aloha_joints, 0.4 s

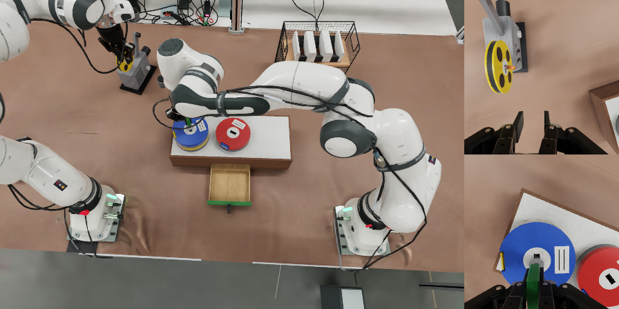R joints 57 41 15 -66 -8 105 48, 266 165 227, -4 -2 -100, 41 -91 0, 14. L joints -33 -11 18 -126 5 115 1, 478 420 297, -1 0 -100, -32 -95 0, 32. Camera -248 -16 1116, 40 1 -92, 5 -100 1
[-0.577, -0.199, 0.306, -2.205, 0.084, 2.014, 0.024, 0.36, 0.998, 0.707, 0.255, -1.155, -0.140, 1.833, 0.834, 0.15]

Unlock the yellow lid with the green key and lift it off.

[-0.577, -0.199, 0.306, -2.205, 0.084, 2.014, 0.024, 0.36, 0.997, 0.709, 0.255, -1.186, -0.146, 1.866, 0.827, 0.00]
